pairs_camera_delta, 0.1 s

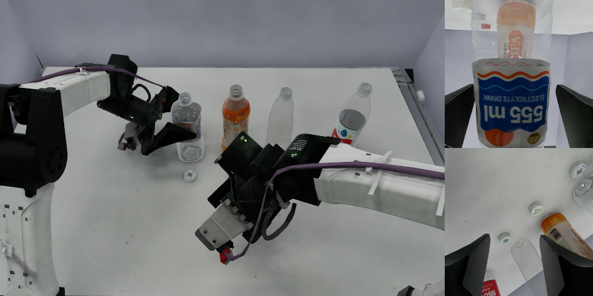R 48 97 679, -31 38 87, -70 -71 6, 56. L -80 -61 813, 78 37 51, -7 -75 66, 91. Camera 709, 0 -63 -78

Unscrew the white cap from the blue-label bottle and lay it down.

R: position x=+5 y=+2 z=-4 rotation rx=+0.3 ry=-0.2 rz=+2.4 grip=+1 | L: position x=-4 y=-5 z=-3 rotation rx=+0.7 ry=+0.1 rz=+0.0 grip=+1
